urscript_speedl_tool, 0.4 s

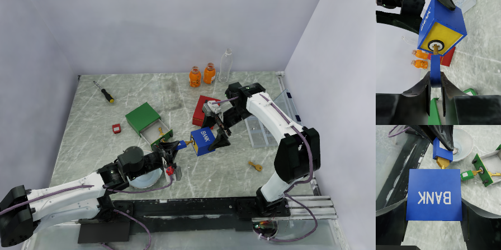R 70 735 388, -83 42 -37, -36 9 93, 74. L -36 739 361, 86 16 48, 16 81 -57, 14. Camera 952, 0 85 52, 100 0 0

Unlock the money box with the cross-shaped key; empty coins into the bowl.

speedl(in_tool([0.001, 0.000, 0.000, 0.00, 0.00, 0.00]), a=5) # right
rq_move(161) # right
speedl(in_tool([-0.001, 0.001, 0.000, 0.00, 0.00, 0.08]), a=5) # left
rq_move(255) # left
